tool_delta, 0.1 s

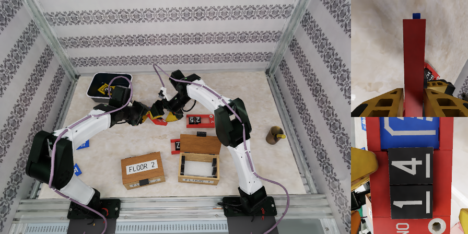R -89 774 515, -69 68 -26, 59 73 33, 90. L -149 765 534, 49 74 47, 51 -68 53, 16. Camera 893, -2 83 56, 100 3 0

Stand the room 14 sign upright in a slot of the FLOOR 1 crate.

R501502500499501500501 L502506498498501501490
